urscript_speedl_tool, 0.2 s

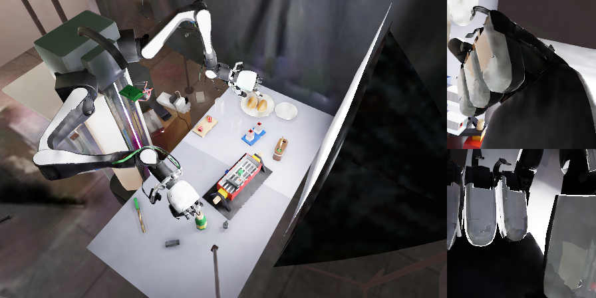R -128 980 405, 32 92 21, -66 6 75, 19, tips 33 92 71, 35 47 75, 22 74 4, 40 70 -7, 51 71 -24. L 147 1061 1058, 20 93 -32, 89 -31 -35, 55, tips 33 -109 85, 35 -27 88, 20 -70 21, 33 -71 6, 48 -69 -7. Camera 1161, 0 83 56, 100 0 0

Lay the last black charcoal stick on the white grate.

speedl(in_tool([0.120, 0.001, 0.045, 0.08, 0.05, 0.57]), a=5) # right
rq_move(188) # right
set_thumb([0.000, 0.000, 0.000]) # right
set_index([0.000, 0.000, 0.000]) # right
set_middle([0.000, 0.000, 0.000]) # right
set_ring([0.000, 0.000, 0.000]) # right
set_little([0.000, 0.000, 0.000]) # right
speedl(in_tool([0.056, -0.024, -0.023, -0.28, -0.09, -0.20]), a=5) # left
rq_move(97) # left
set_thumb([0.000, 0.000, 0.000]) # left
set_index([0.000, 0.000, 0.000]) # left
set_middle([0.000, 0.000, 0.000]) # left
set_ring([0.000, 0.000, 0.000]) # left
set_little([0.000, 0.000, 0.000]) # left
